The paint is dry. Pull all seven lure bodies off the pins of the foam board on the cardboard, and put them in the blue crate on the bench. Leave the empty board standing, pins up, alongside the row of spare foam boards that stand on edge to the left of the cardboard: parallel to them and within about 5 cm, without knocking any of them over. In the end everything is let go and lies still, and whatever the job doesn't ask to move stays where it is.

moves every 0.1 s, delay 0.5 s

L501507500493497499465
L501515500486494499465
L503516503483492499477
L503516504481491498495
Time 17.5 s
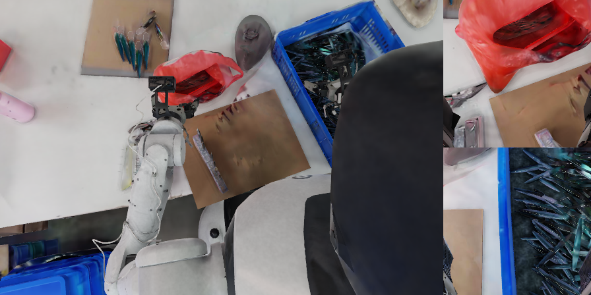C577 R581689352474558577595501532120e618684234 L465686332501560580600499500120e444670211

L503512505482491498500
L502508505484492499500e483483545
L502502504492496499500e482483527
L496498503
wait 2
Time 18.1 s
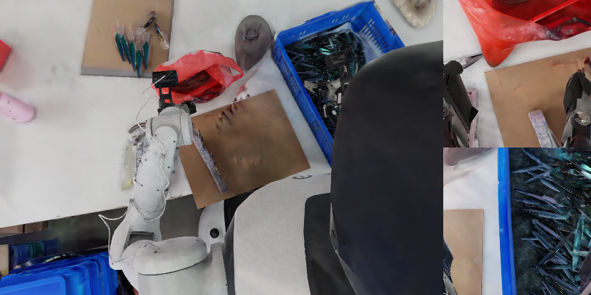C577 R581689352474558577595501532120e618684234 L465696331492583556599499516086e444670224

hold
L501503498492498498469
L501505496485496495469
L492501499481494497481
L496503498479493495500e477442544
L494503499478492495500
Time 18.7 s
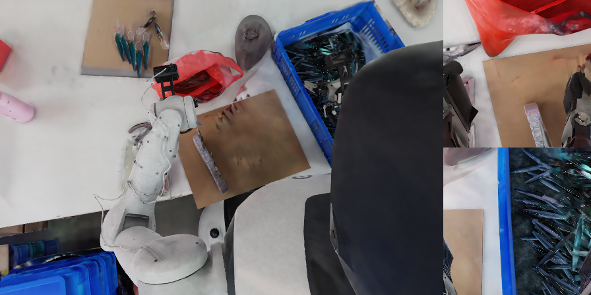C577 R581689352474558577595501532120e618684234 L466696332491586550598500519086e438662236

L495504499476492494500
L499505498476492493500
L498506498477492494500
L498509496479493495500
L497510496482494496500
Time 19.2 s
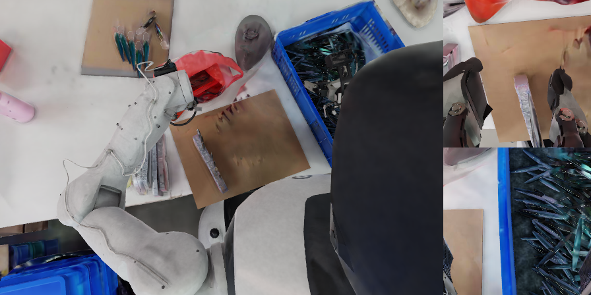C577 R581689352474558577595501532120e618684234 L468700328499598518596495529056e427643251

L501521490489497498500
L503531485496499501500
L508530483e500507498
L508523487e500501500
L501511495
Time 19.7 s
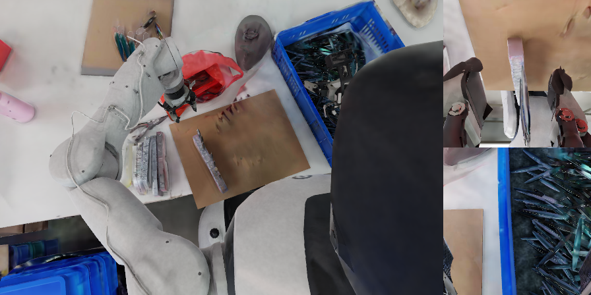C577 R581689352474558577595501532120e618684234 L470704324514596476590498544056e432627268

L502503498
L502501500
L502500500
hold
hold
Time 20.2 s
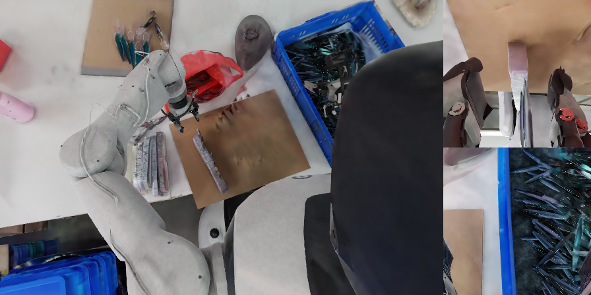C577 R581689352474558577595501532120e618684234 L471716319515594470589501546056e435628270

hold
L502507495501500501500
L504514491
L506519485500500502500
L507521485501499503500
L507519486e499503497
L505517488e500501499
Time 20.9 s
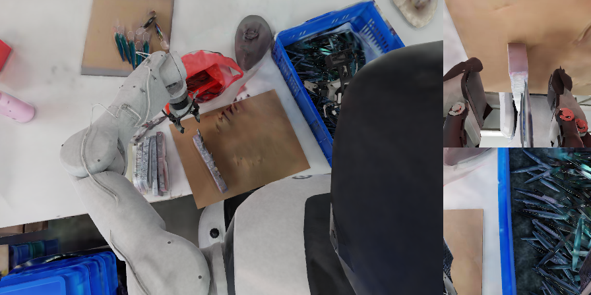C577 R581689352474558577595501532120e618684234 L472717319514595471589500545056e435628270

L499512493
L502508495
L502505497500501500460
L501502499500501500460
L500500500500500500469
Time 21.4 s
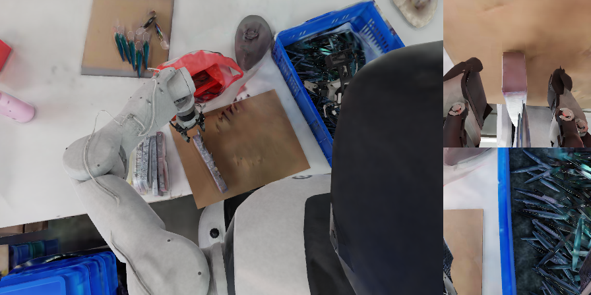C577 R581689352474558577595501532120e618684234 L475727312512595472589502546056e434632268

L499500500500500500488
L499500500500500500492
hold
hold
hold
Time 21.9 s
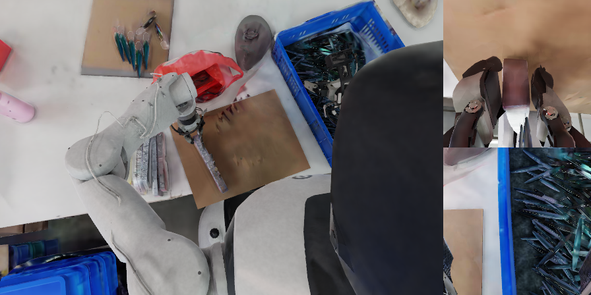C577 R581689352474558577595501532120e618684234 L476729311512595472589502545021e434632268

hold
L500500500500500500531
L500500500500500500531
L502499498497500498520
L503498496494501497500
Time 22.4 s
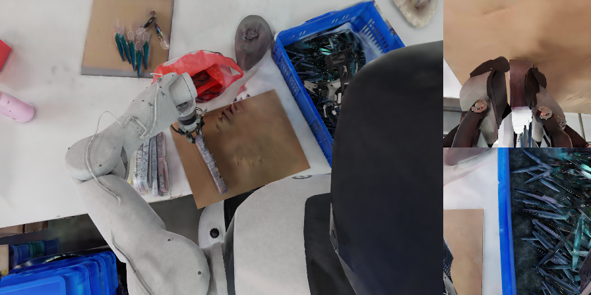C577 R581689352474558577595501532120e618684234 L476729311512595472589502545013e434632268

L505498495493501497500
L506498495493501496500
L506499494494501497500e510493511
L506500495495501498500e508492510
L502500497
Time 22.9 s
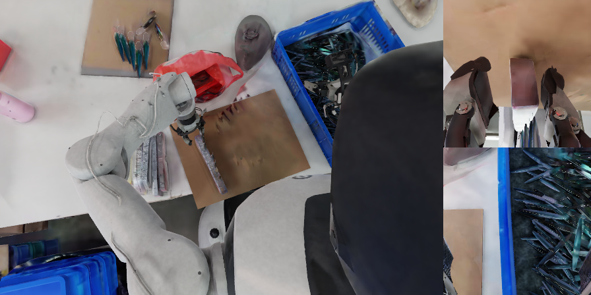C577 R581689352474558577595501532120e618684234 L476729309514593467589502545044e435632269

L502500497
L502500498
hold
hold
hold
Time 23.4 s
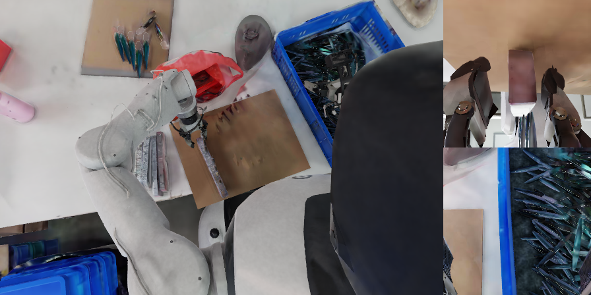C577 R581689352474558577595501532120e618684234 L479728306518589458590502543044e439631273

L502500498
L503500497499501500500
L503500496
L504500495499502499500
L503500496e502492505
L502500496e503491506
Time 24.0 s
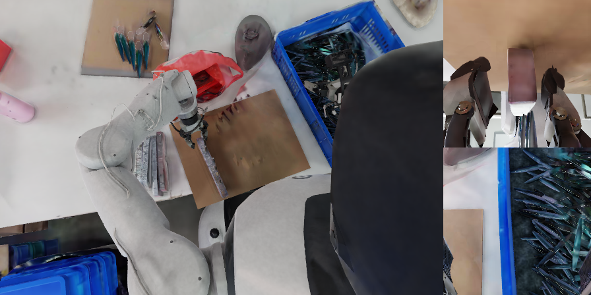C577 R581689352474558577595501532120e618684234 L479728306517589458590502543044e439631273

L499499499500502501468
L500499500499501500468
L500500501499500500480
L500501501500500500490
L500500501500500500491
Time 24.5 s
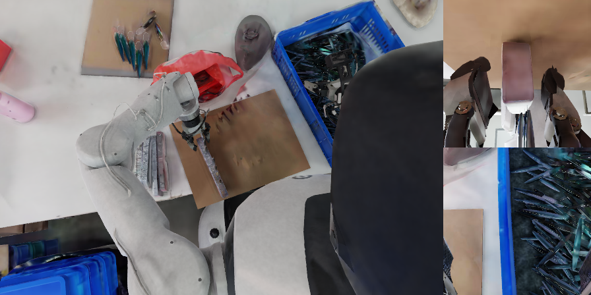C577 R581689352474558577595501532120e618684234 L481728304518588456591502542044e439630273

L500500500500500500491e502495503
Le501495503
hold
hold
hold
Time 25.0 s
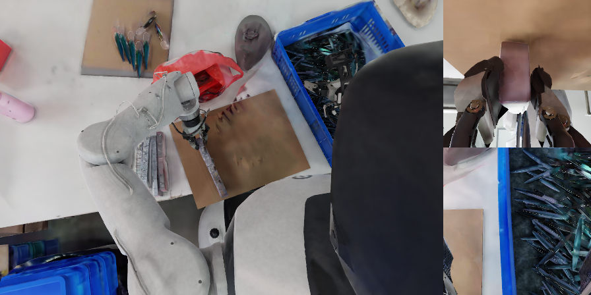C577 R581689352474558577595501532120e618684234 L481728303517588456591503541022e440628274

hold
hold
hold
R500501491500497500460 L504495502
R499501481501494501460 L507490503
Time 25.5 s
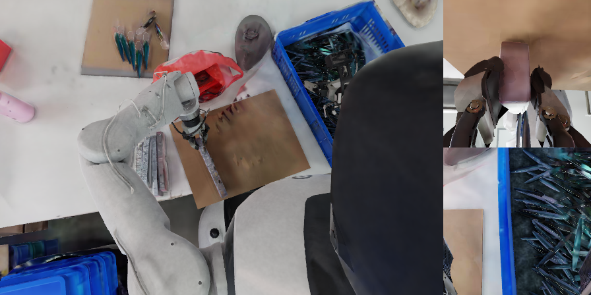C577 R581689352474558577595501532120e618684234 L480728304517588456591503541022e440627275

R501503471501492501460 L515489507500496500490
R501505465501491500460 L522490510500492500490
R501506459501490500460 L530493513500491499490
R501506455501490501467 L534495515500490499490
R501507454501490500483 L538497517500489500490e519504510
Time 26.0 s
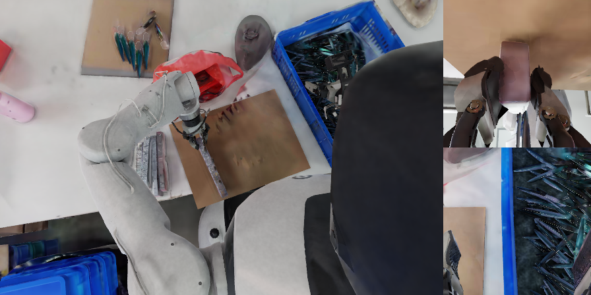C577 R581689350471557577594501535098e619683231 L481727304517588456591503541022e441627275

R501508454501489500494 L540498518500488500490e521505511
R500508454500488501500 L539499518500488500490
R500509454500488501500 L540500518500487500490
R499508454501489500500 L535502518500489502490
R499509454500489500500 L532502519501490502490
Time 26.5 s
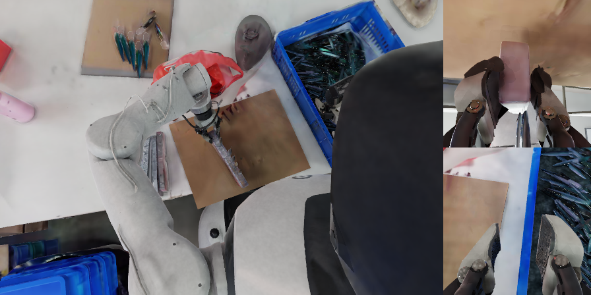C577 R579690329455553572585501553029e627674210 L497724310525588459583503556022e447628279

R497510456500489500500 L529504517501490501490
R497511458500490500500 L526505514500491501490
R495511465500491501500 L519507511499493501490e525501506
R494511472500491501500 L514509508500496501490
R493511484500492501500e520489506 L506509506
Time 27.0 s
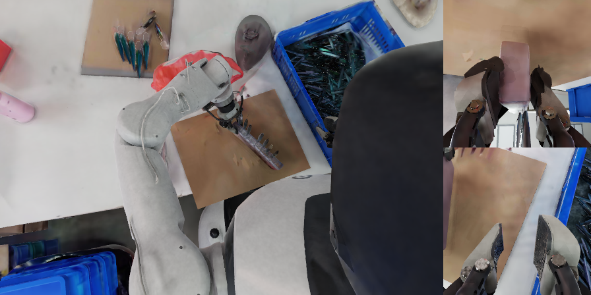C577 R578692308440550563572501569029e632660192 L516724318533588465570502572022e459627285

R491510492500492500500e526495515 L503508502
R494506496500495500500 L501504500e508498502
R498501499 Le506496502
L497501501
L498501501
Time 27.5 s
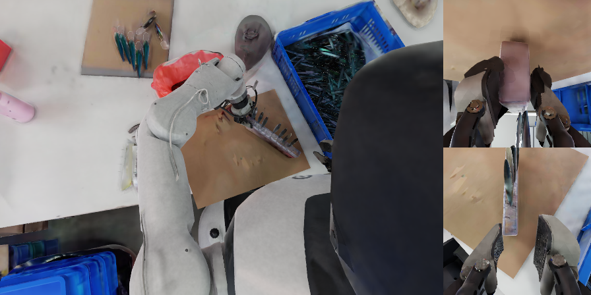C577 R574697291428547551558500581029e634648184 L528727324536588470560503580022e471627287

hold
hold
R494505506
R487510512
R480512518501501500500
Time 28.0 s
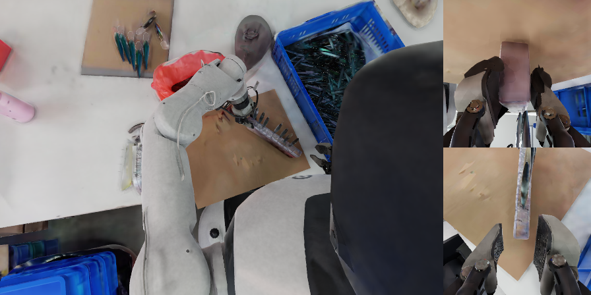C577 R573699290426547548554500584029e639648187 L528728324537588469560503580022e473627288

R476513521501502501500
R475510519
R477508517501502501500
R483505513
R487504508e497511511
R493502505e501506508
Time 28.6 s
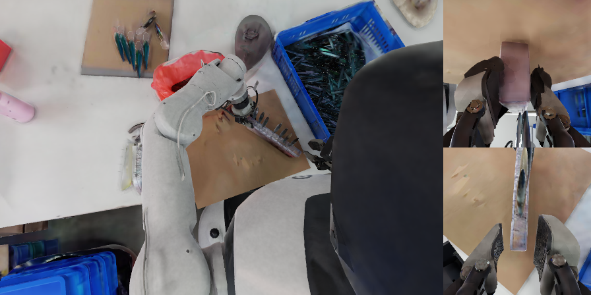C577 R567703295427547549556500583029e638654191 L528728324536588469560503580022e473627288

R497501501
hold
hold
hold
R501500501500500500471
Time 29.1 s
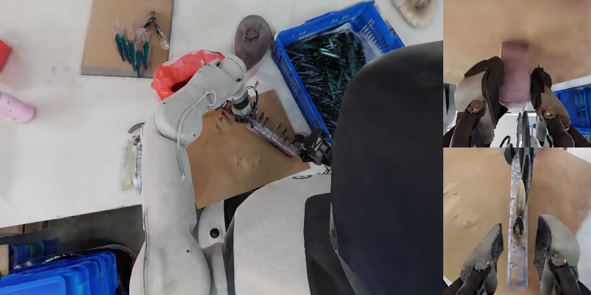C577 R559707301427546551558500582029e634663197 L528728324536588470560503580022e473627288

R500500501500500500471
R500497500500500500485
R500495500500500500491
R500486500500500500491
R500477500500500501491
R500482501
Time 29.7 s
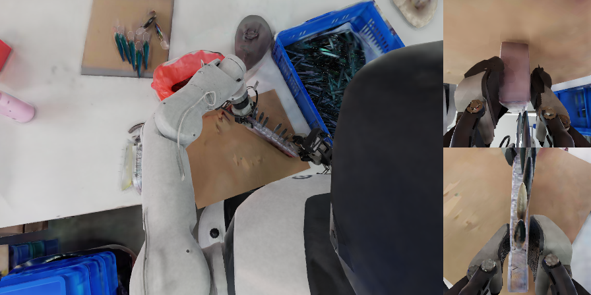C577 R558707302427546551558500582013e634663198 L528728324536588470560503580022e473627288

R500494500
hold
hold
hold
R500496499
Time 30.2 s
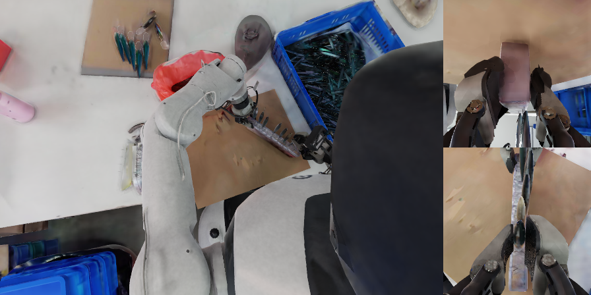C577 R558701302427546551558501582010e635663197 L528728324536588469560503580022e473627288

R500491499
R514486498500499498491
R528484497499499497491
R542485509496499492491
R550487521493499487491
R553489532494499484491
R552493535493499483491
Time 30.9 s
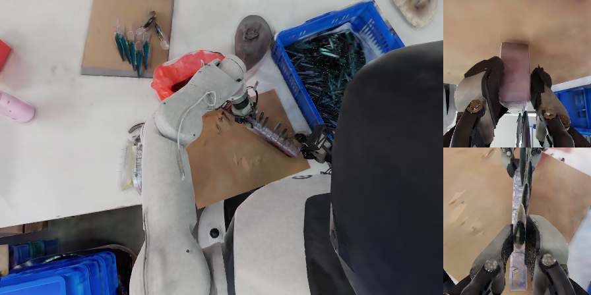C577 R559698301427546551557501582010e636662198 L528728324536588470560503580022e473627288

R552504535491498482491
R552511535491498481491
R549523532491498480491
R543531527490498480491
R534542520489498481491
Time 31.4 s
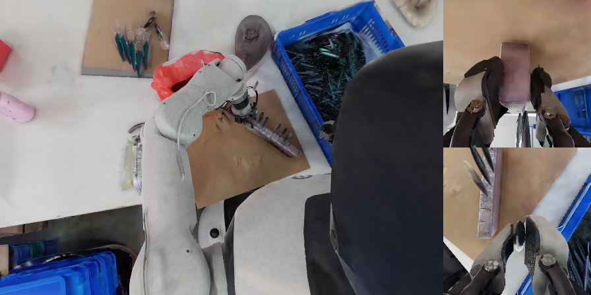C577 R581693308436565541555502583010e649657209 L528728324536588470560503580022e473627288

R527548516489498482491
R517546509489498483491
R509540507490499484491
R499526506492499487491
R496517504493499489491e485511528
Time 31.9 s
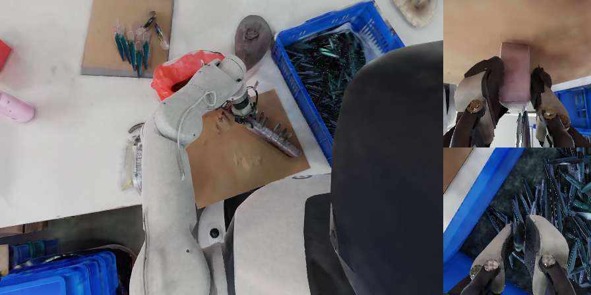C577 R607707323464591523552499585010e663649238 L528728324536588470560503580022e473627288

R495506504497499495491e495500518
R499500503
R501499502
hold
hold
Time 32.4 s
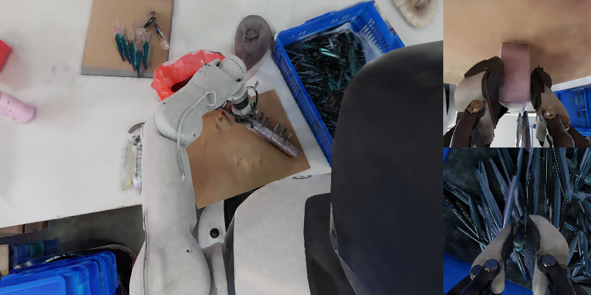C577 R613725324490599505550501587010e659654253 L528728324536588469560503580022e473627288

hold
R499499500500500500519
R499499500500500500519
R498487499503501505515e515477498
R496474498506501510500e525461492
R494465493509501511500
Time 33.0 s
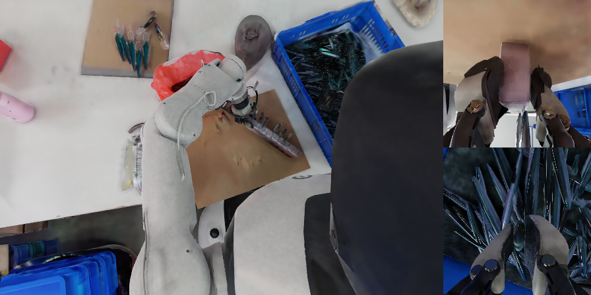C577 R612726325492600504550501587010e659652257 L528728324536588469560503580022e473627288

R485463486509502513500
R474465475510501514500
R467469469510501514500
R461480459509500514500
R459487456509500515500e493453504
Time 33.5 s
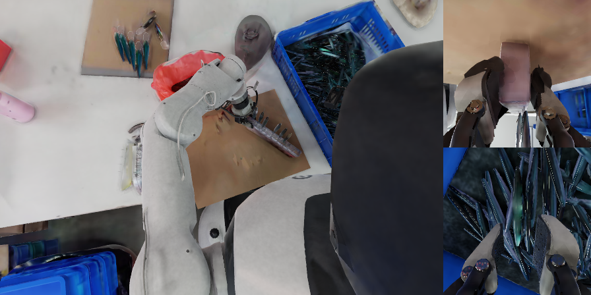C577 R609717325479597513552500586028e665637256 L528728324536588469560503580022e473627288

R453493457509501517500
R450496463510502518500
R447504465509502518500
R448510467508502517500
R454512484507502517500
